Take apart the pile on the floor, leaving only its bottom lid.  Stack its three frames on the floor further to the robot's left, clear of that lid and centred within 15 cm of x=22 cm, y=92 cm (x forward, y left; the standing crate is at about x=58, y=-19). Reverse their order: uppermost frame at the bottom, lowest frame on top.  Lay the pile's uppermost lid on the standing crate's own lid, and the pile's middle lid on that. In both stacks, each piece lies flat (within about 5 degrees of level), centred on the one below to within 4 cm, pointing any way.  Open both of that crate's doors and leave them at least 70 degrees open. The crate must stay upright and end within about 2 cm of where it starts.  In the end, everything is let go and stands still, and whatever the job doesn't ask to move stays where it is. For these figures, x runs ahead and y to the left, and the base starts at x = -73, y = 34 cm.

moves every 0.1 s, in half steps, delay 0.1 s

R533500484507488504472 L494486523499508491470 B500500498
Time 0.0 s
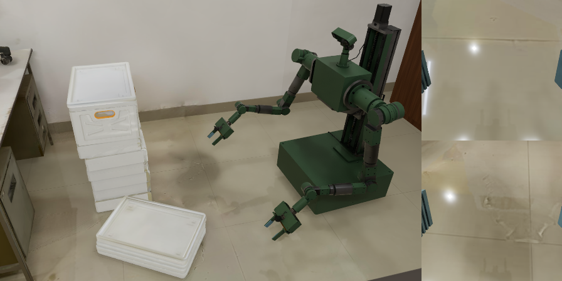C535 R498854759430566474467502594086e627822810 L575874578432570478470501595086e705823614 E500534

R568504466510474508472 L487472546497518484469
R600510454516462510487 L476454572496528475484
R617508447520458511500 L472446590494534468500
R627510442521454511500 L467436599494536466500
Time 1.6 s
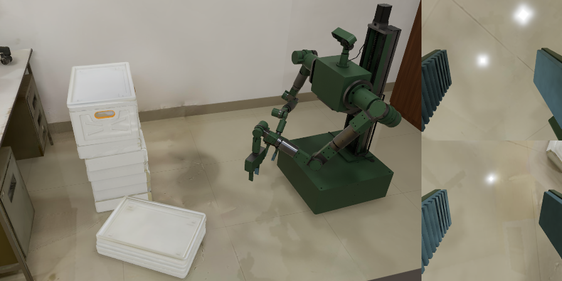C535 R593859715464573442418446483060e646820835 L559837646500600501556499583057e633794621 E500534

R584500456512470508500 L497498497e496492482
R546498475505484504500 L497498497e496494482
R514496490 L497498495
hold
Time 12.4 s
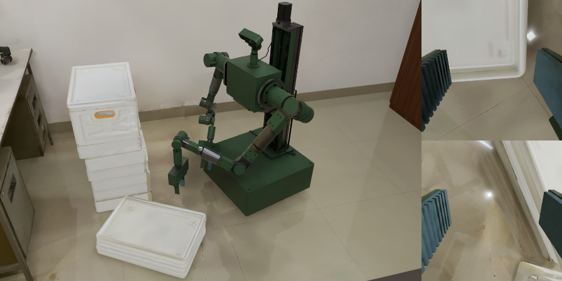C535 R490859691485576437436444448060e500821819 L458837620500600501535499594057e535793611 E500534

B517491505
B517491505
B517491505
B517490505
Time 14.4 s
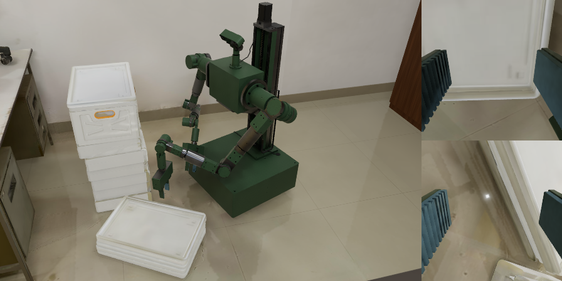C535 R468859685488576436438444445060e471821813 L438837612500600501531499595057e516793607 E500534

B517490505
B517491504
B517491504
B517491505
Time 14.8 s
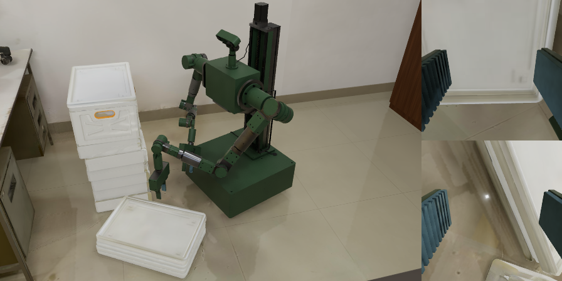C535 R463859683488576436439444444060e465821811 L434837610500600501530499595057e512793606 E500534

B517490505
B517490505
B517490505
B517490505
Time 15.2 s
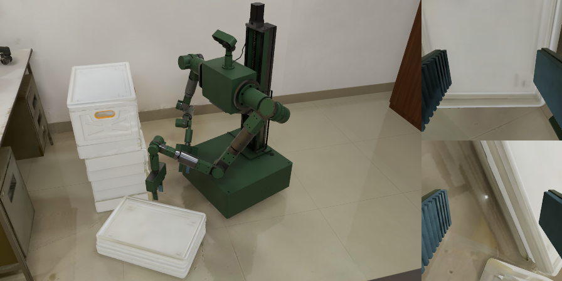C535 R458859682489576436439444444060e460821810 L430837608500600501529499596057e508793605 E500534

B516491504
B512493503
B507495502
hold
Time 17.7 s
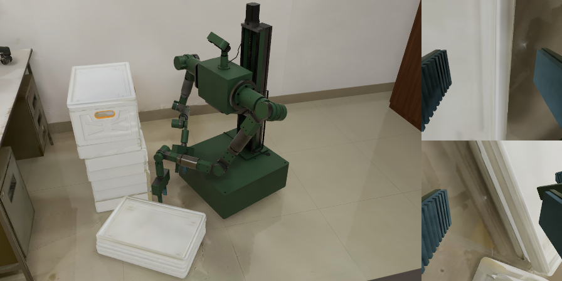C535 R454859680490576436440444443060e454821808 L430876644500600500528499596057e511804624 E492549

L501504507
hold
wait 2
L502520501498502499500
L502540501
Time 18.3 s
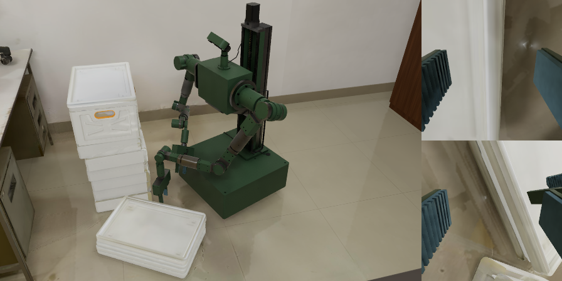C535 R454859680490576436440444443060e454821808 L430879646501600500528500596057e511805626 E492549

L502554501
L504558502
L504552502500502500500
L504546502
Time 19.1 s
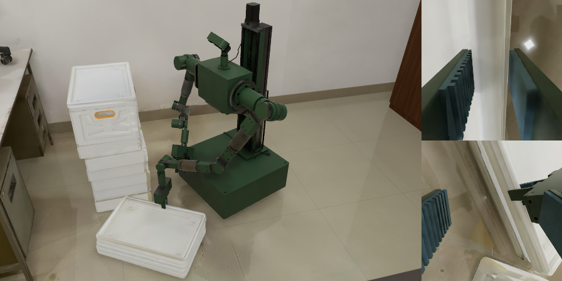C535 R454859680490576436440444443060e454821808 L431894647501600500529500596021e510804628 E492549

L500500500500500500482
L500500500500500500482
L500500500500500500482
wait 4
L500476500
L500452500
L517434475500496500490
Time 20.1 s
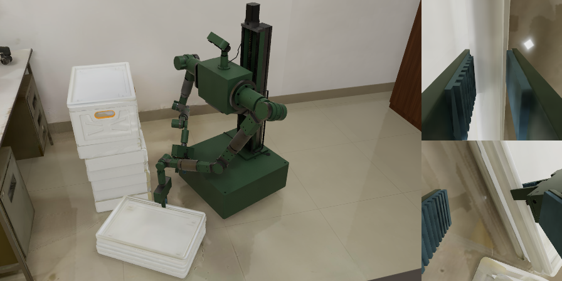C535 R454859680490576436440444443060e454821808 L431891647501600500529500596019e511805627 E492549

L536424453500492500490
L560458418500484500490
L576492397500480500490
L586506387500478500490
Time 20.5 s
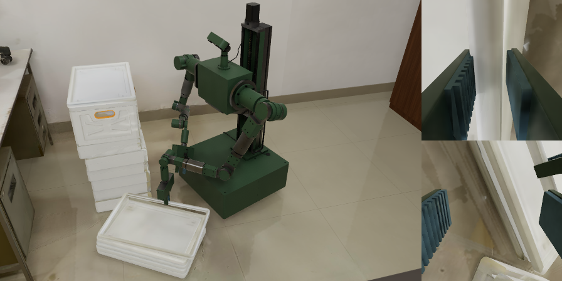C535 R454859680490576436440444443060e454821808 L439879635500600500522500597019e521810619 E492549

L585506388500480500490
L585506388498480499490
L585504388498480499490
L585504388500480500490
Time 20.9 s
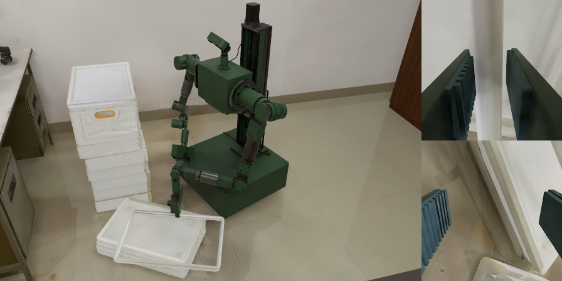C535 R454859680490576436440444443060e454821808 L456880612500600500507500600019e539816607 E492549

L585504388500480500490
L585504388501480498490
L584504390501480498490
L582504389500480500490e573494468
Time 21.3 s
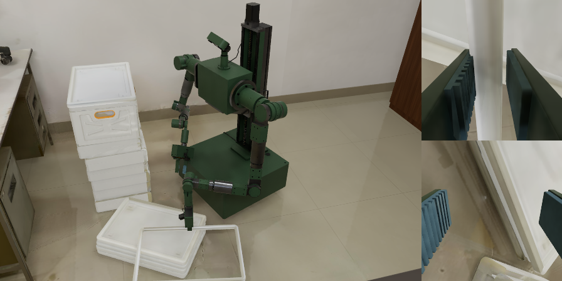C535 R454859680490576436440444443060e454821808 L473881589500600501492499600019e556816596 E492549

L582504389498480499490e569492471
L584502390498478499490
L584502390500478500490
L582502389500480500490
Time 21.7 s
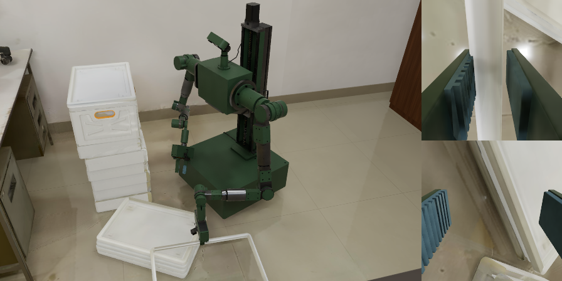C535 R454859680490576436440444443060e454821808 L490882566500600501477499597019e570814589 E492549

L582502389500480500490
L572526404500482500490
L563550418500484500490
L535572455500492500490
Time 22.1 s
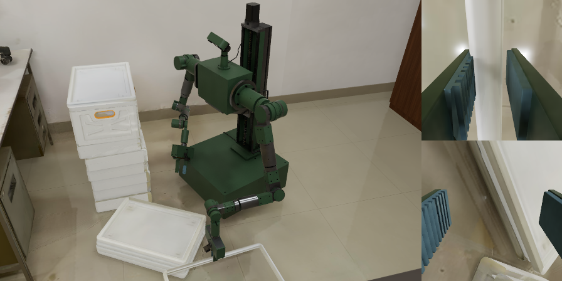C535 R454859680490576436440444443060e454821808 L506885544499600501463499593019e579811583 E492549

L513586484
L503592495
L498592499
L497576501
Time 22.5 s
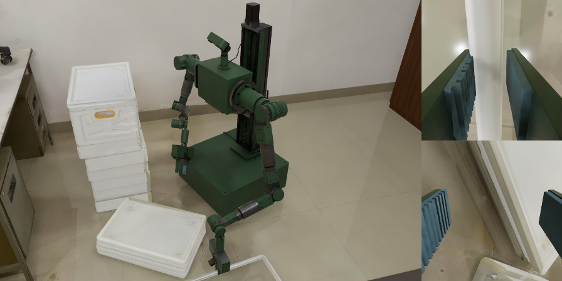C535 R454859680490576436440444443060e454821808 L510904540499600501461499592019e578811584 E492549

L497560501
L498532499
L500508500
hold
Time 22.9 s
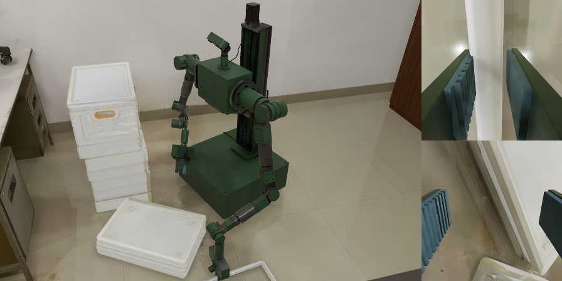C535 R454859680490576436440444443060e454821808 L510914540500600501461499592019e573812586 E492549

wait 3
L500508500
L500518500499498497490
L500522500
L497520501
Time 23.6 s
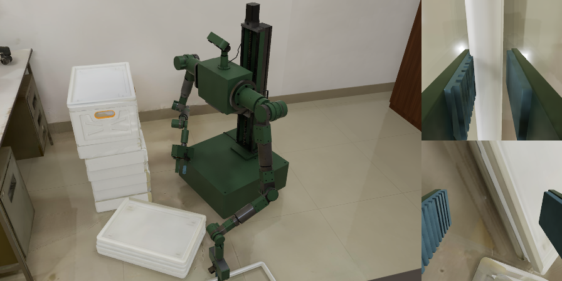C535 R454859680490576436440444443060e454821808 L510917540500600500460500592019e572812586 E492549

L499510502500500500526
L500502500500500500526
L500500500500500500517
hold
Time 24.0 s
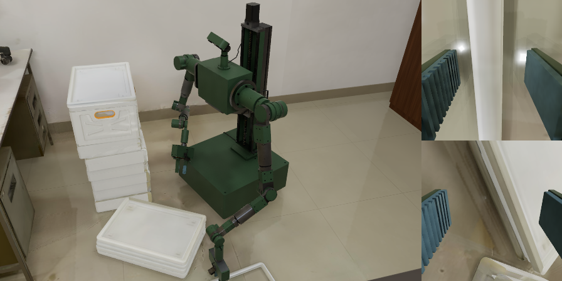C535 R454859680490576436440444443060e454821808 L510919540501600500460500592045e570813586 E492549

hold
hold
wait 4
R495510479509496500500 L500476500500500500514
R490520459520490501500 L500452500500500500514
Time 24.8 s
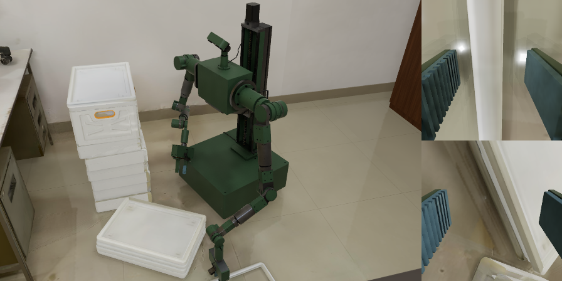C535 R454859680490577437440445442060e453822805 L509918541501600500460500592049e571812586 E492549

R483522433526486502500 L501418498500500500505
R479526419531484500500 L503394499
R479526415531482500500 L501382503
R479526415531482500500 L501380507
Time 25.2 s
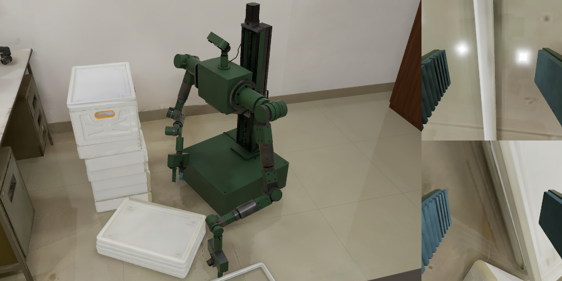C535 R449866667495588453447458426060e446823781 L508899541500600500461500592058e577811584 E491549

R470528424533482501500 L490408546500512504500
R460526430533482501500 L474436586500522509500
R445524449530484502500 L468472614500524509500
R435522464529486501500 L464494621499526511500
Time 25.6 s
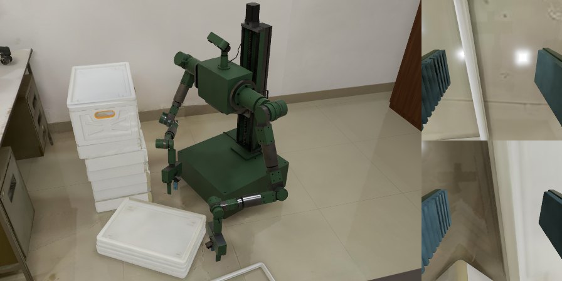C535 R442873652499597476458478412060e437816752 L505882552496600500470499595058e584811586 E491549

R429520481524486501500 L463504627501528512500
R427516489521488502500 L462502626501526512500
R436530494520490501500 L461502626502526510500
R446542495516492499500 L462502626500528509500
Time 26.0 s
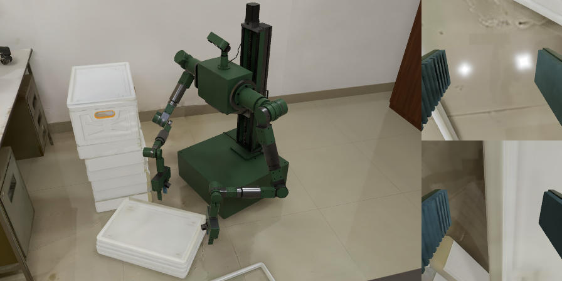C535 R427878649499600494468494406060e430807737 L497881578488599501489498599058e586816596 E491549

R470546498509496500500 L461500624499528511500
R489544499 L461500624501526512500
R499524497 L462502626501526512500
R500506500 L462500626501528512500
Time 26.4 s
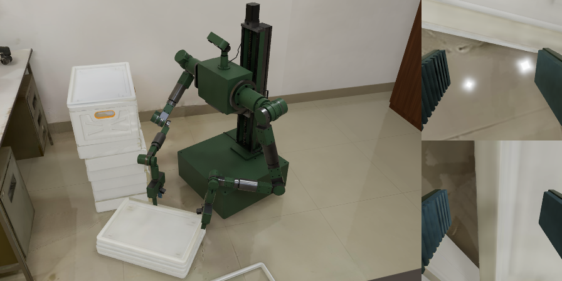C535 R421886649499600500470500405060e429803731 L489882604481598504509498600058e585820605 E491549

L463502618501526512500
L465506610499524511500
L477520574499516506500
L489530539501508503500
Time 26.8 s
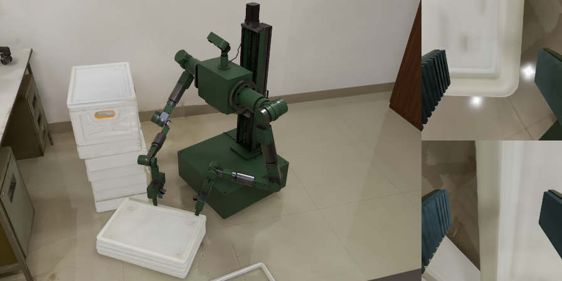C535 R421887649499600500470500405060e429803731 L481883628474596508528499596058e583822614 E491549

L497520514
L500506504
hold
hold
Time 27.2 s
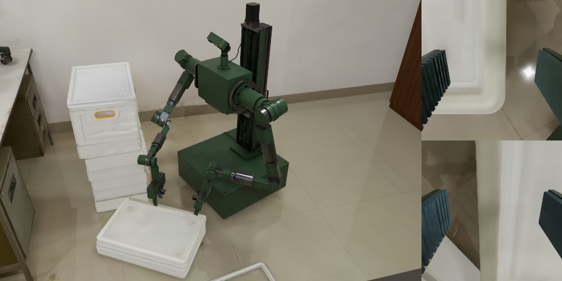C535 R421887649499600500470500405060e429803731 L480886630474596509530500596058e582823615 E491549

R500504500 L498502499
R500506500 L499506502
R499508502 L499508502
R499508502 L499508502
R499506502 L500506500
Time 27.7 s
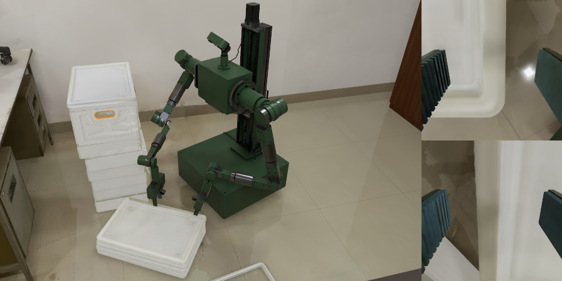C535 R421888649499600500470500405060e430803731 L480887631474596509530500595058e582823616 E491549

R500506500 L500506500
R500508500 L499506502
R499508502 L499508502
R499506502 L497508501
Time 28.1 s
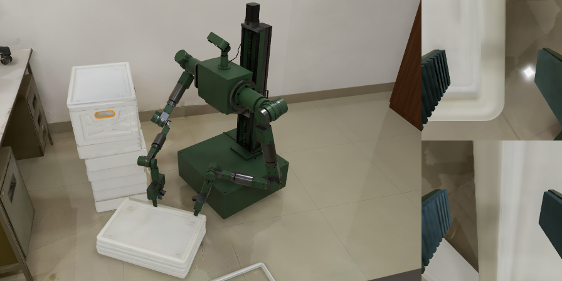C535 R421890649499600500470500405060e430803731 L480889631474596509530499595058e582823616 E491549

R499506502 L499506502
R499506502 L499506502
R500508500 L500508500
R500508500 L500508500
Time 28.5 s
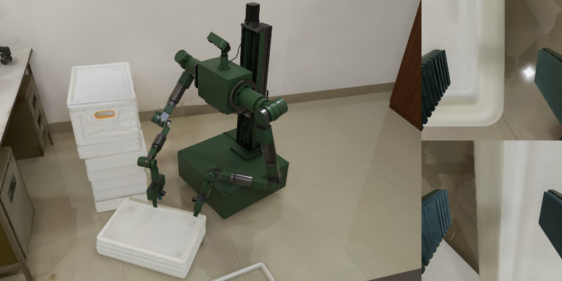C535 R421891649499600500470500405060e430803731 L480890631474596509530499595059e582823616 E491549

R499506502 L499506502
R501506503 L499506502
R502508501 L499506502
R499508502 L498508499
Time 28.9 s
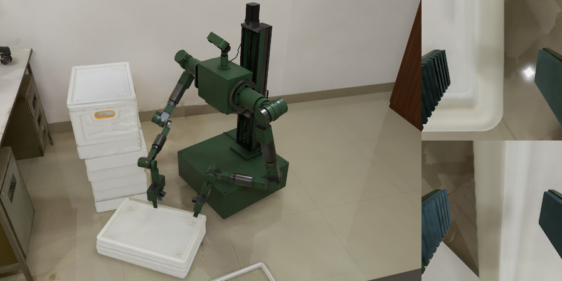C535 R421892649499600500470500405060e430803731 L480892632474596509530499595059e582823616 E491549

R499506502 L498508499
R500506500 L499508502
R500508500 L499506502
R500508500 L500506500
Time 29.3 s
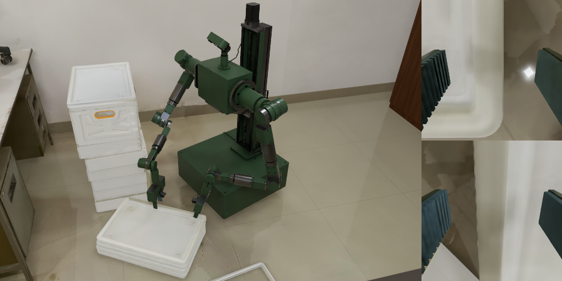C535 R421894650499600500470500405060e431803731 L480894632474596509530499595059e581823617 E491549

R500508500 L500508500
R500506500 L500508500
R500506500 L500506500
R500506500 L500506500
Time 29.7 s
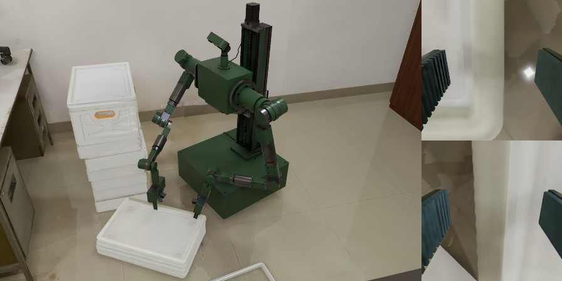C535 R421896650499600500470500405060e431803730 L479895632474596509530499595059e581823617 E491549

R500508500 L500508500
R500508500 L500508500
R500508500 L500506500
R500504500 L500504500
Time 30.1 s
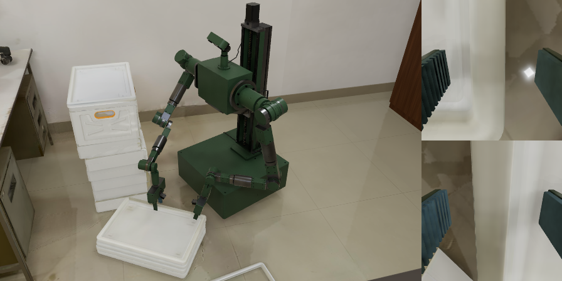C535 R421897650499600500470500405060e432803730 L479897632474596509530499595059e581823617 E491549

R502504501 L500506500
R500506500 L500508500
R500506500e493494496 L500506500
R500506500 L500504500
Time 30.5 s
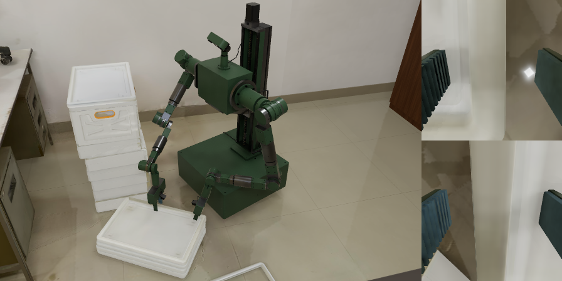C535 R421899650499600500470500404060e432803729 L479898632474596509530499595059e581823617 E491549

R497506501 L500506500
R500500500 L500500500
R500500500 L500500500
hold
